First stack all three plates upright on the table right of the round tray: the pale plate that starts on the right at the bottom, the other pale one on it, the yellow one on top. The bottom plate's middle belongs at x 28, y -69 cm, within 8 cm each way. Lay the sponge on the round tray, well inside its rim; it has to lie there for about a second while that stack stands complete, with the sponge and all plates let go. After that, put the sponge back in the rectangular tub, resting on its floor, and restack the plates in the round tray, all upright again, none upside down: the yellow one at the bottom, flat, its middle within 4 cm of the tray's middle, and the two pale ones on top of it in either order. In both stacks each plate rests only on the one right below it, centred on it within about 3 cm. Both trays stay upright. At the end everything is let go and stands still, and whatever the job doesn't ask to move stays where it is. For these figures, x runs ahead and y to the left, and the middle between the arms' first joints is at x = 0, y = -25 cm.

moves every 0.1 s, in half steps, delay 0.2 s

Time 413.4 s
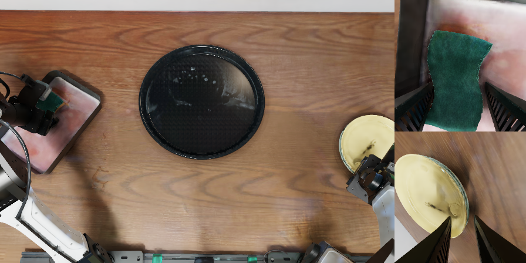C571 R609712293526591533448542426036 L395719337517593532591498458076

L501500499499500501492
L501500499499500501492
L501500499500500500492
L500500500500500500492
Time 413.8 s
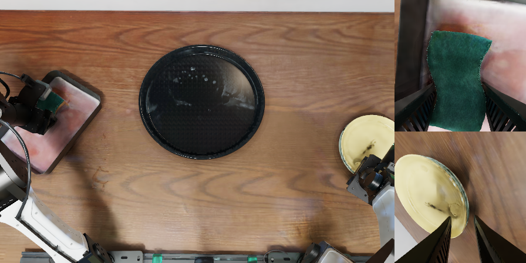C571 R609712293526591533448542426036 L394719337517593532591498458066

L501500499500500500492
L501500499500500500492
L501500499500500500495
L501500499500500500495
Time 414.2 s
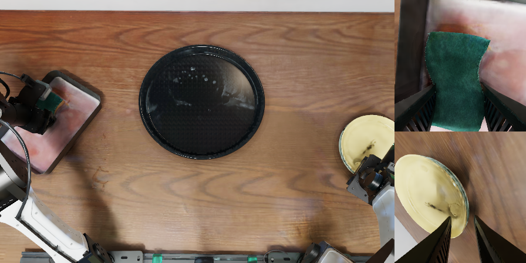C571 R609712293526591533448542426036 L394719337517593532591498458061

L501500499500500500506
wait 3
R500486500507500496500 L501482499503500503500
R499474501515498490500 L501462499507500504500
R497466500520498489500 L503418500514500511500
R494472494518498490500 L501374501523502517500
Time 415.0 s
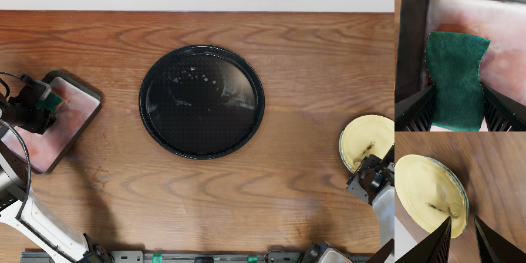C571 R609711293527590534448543426036 L394719337517593533591498458061

R490494490510498496500 L526360508527504518500
R489504492 L552372507524506515500
R487510493 L603424504510508504500
R487510493 L637462506500506497500
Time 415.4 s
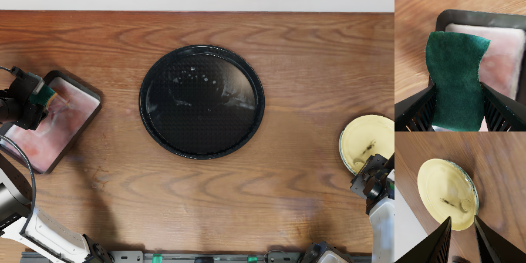C571 R610705294532585542451553431036 L395703338510590542590510458061

R487510493 L656482507496502493500
R487510493 L657484506496496493500
R490508496 L654480506497492494500
R493504499 L651480506497488494500
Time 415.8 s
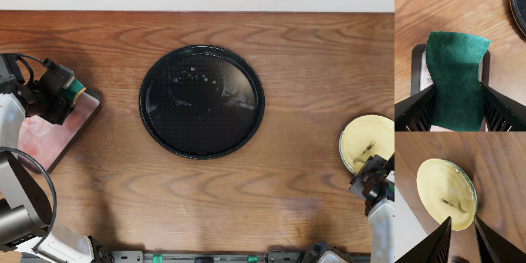C571 R610706294532585542451553431036 L419698339513590541586509450061

R497502500 L649482506496484493500
L647484505496482493500
L647484505496480493500
L646482509497480494500
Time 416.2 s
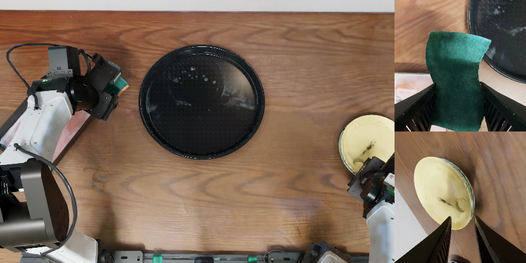C571 R609706293531585543451553431036 L447698341517591537585505448061

L646480517500480494500
L644482524500480494500
L642492522497482494500
L637496520499484496500
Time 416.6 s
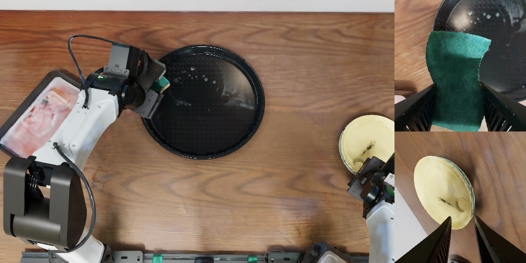C571 R609706293531585543451553431036 L474697341519592536586502449061

L610520519501486496500
L585544516503490497500
L544572515500490500500
L517588511499492501500
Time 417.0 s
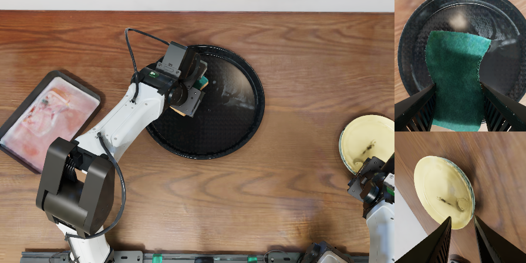C571 R609706293531585543451553431036 L500701342521591535586499450061

L499580504496492504500
L489572492489494509500
L490554493490494507500
L493540496493496507500
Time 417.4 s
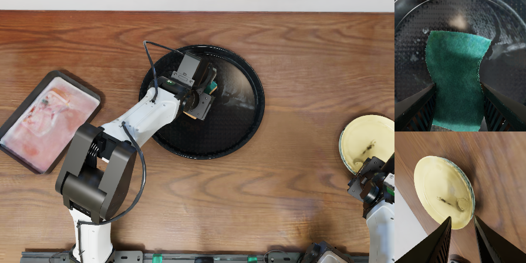C571 R609706293531585543451553431036 L503712344521591535587498452061

L494524500496496504500
L496514501
L497506503500496503529
L497504503500496503529
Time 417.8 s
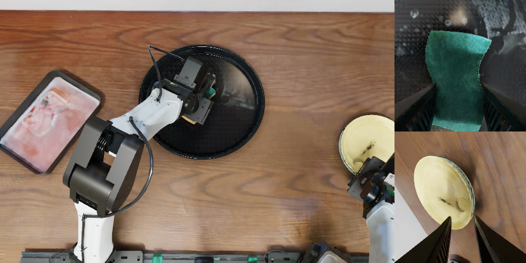C571 R609706293531585543451553431036 L502717343519593531588498452061

L496502504500496503515
L496502504
L497502503
L499502504
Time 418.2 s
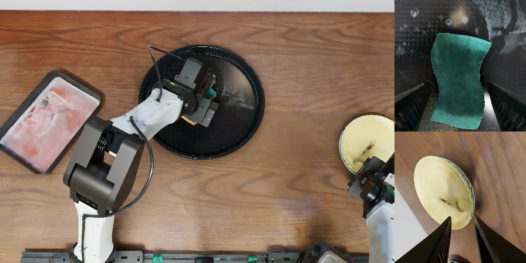C571 R609706293531585543451553431036 L502718343518593531588499453088

L500488503501498499500
L501472504506500497500
L501454504508500494500
L501438504513500493500
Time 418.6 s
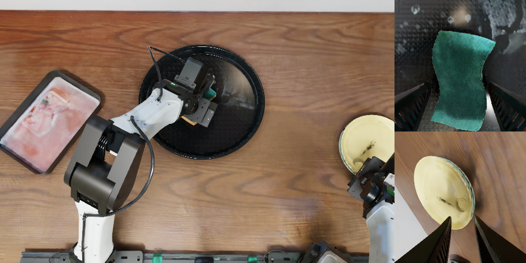C571 R609706293531585543451553431036 L501718343517594531589499454088

L503432503514502491500
L504432501513502493500
L501452496508502494500
L499470493506502497500
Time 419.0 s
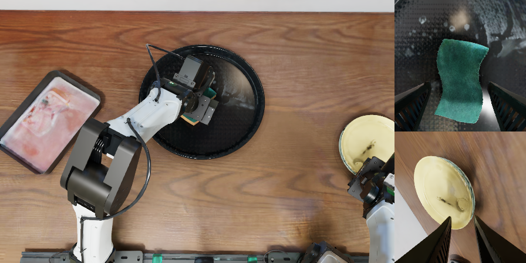C571 R609706293531585543451553431036 L502714345519592534589499454088

L499474493
L499474493
L499474493
L497476494
L497478494
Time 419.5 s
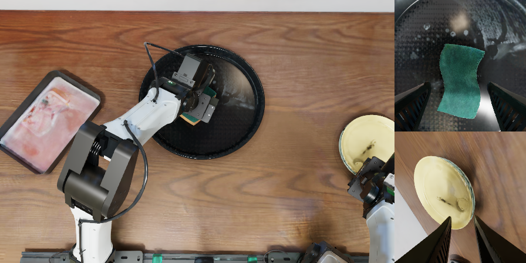C571 R609706293531585543451553431036 L502712345519591536589499454088

L499488496
L499498496
L500504497
hold
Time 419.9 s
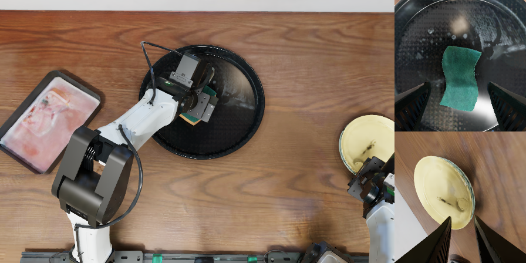C571 R609706293531585543451553431036 L502708344520590538589499454088

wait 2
R499510499496500504500 L500510500499500501500
R499520499492500506500 L500518500496498501500
R500532500487500510500 L501534499494498503500
R501534501486500511500 L501548499492496503500
R504524507490500507500 L501560499489496506500
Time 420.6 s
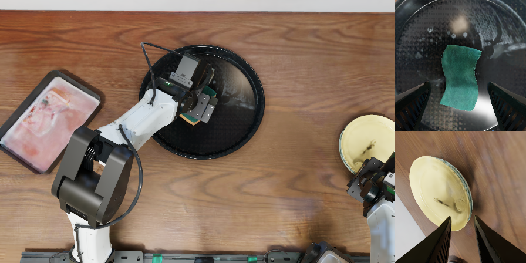C571 R609709292529587540450550429036 L502709344520591537589499454089

R507508513494500503500 L501570496486496506500
R510494518 L501562499489496506500
R511488520 L504546501492496503500
R510486518 L507532504496496501500
